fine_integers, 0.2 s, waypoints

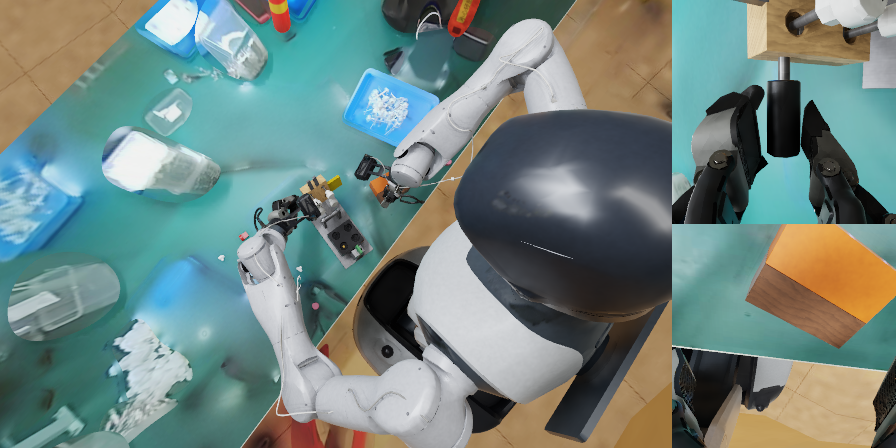R 286 -169 98, 7 1 -100, 21 -98 1, 120. L 481 65 139, 30 -72 -63, -79 19 -59, 23. Camera 215 203 1179, 12 -16 -98, -77 -63 1
28609,-16924,9820,-31210,-3261,-1155,11998,48112,6467,13915,14262,-23195,12757,2266

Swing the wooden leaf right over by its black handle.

28693,-17686,8611,-31396,-646,-864,12032,49159,6427,11554,14470,-23036,12072,819
